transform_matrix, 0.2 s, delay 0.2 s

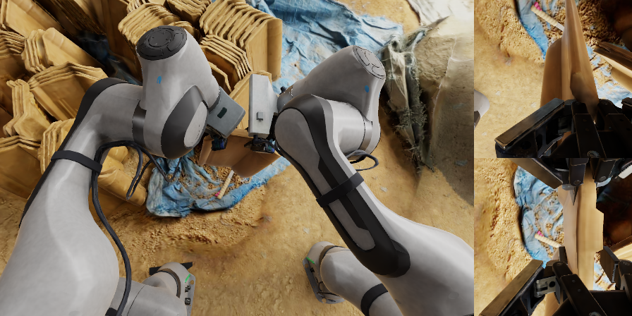R 389 -34 422, 6 50 -87, 99 -15 -2, 42. L 397 35 433, 0 -18 -98, 100 0 0, 9. Camera 148 30 1015, 30 -4 -95, -13 -99 0
right matrix: 0.134 0.989 0.059 0.389 0.856 -0.146 0.496 -0.034 0.499 -0.016 -0.866 0.422; gripper: 0.042
left matrix: -0.002 1.000 0.001 0.397 0.984 0.002 -0.178 0.035 -0.178 0.001 -0.984 0.433; gripper: 0.009

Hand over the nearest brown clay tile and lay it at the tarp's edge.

right matrix: 0.141 0.987 0.084 0.390 0.853 -0.164 0.495 -0.035 0.502 0.002 -0.865 0.416; gripper: 0.002
left matrix: -0.001 1.000 0.000 0.397 0.984 0.001 -0.177 0.035 -0.177 0.000 -0.984 0.433; gripper: 0.000
